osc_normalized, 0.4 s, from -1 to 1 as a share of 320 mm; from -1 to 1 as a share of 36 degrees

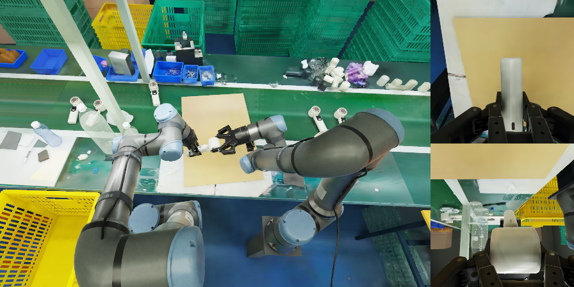R 339 41 197, -14 90 -42, -99 -15 0, 55. L 328 108 159, 6 -33 -94, 99 15 0, 26. Camera -156 34 1023, 52 0 -85, 4 -100 3

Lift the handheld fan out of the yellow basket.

[0.001, 0.000, -0.002, 0.000, 0.000, 0.000, 0.67, 0.000, 0.000, 0.000, 0.000, 0.000, 0.000, -0.51]
